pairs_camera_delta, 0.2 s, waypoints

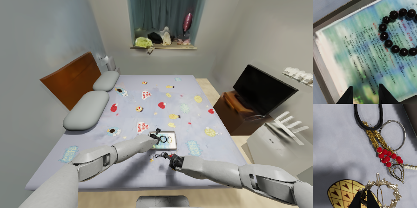R 144 501 832, -6 46 89, 52 -75 42, 6. L -10 353 950, 10 35 93, 89 38 -24, 27. Base. Camera 1022, 0 -71 -70

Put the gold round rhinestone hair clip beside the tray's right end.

R: position x=+1 y=-4 z=-9 rotation rx=+2.2 ry=-0.4 rz=+0.5 grip=-5 | L: position x=+0 y=+0 z=+0 rotation rx=+0.0 ry=+0.1 rz=+0.2 | base forward=+0 left=+0 turn_left=+0.0
